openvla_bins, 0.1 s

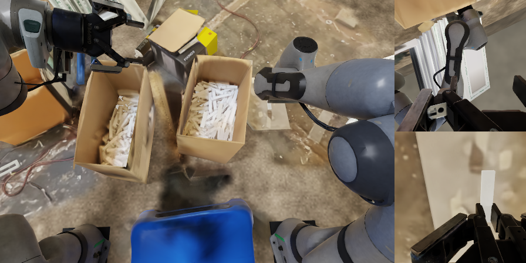R 309 -147 961, 0 30 95, -100 1 0, 15. L -124 -194 492, 91 1 41, 6 -99 -10, 74. Camera 907, 1 -32 -95

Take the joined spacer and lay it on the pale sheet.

128 129 130 128 129 128 0 128 128 128 128 128 128 217
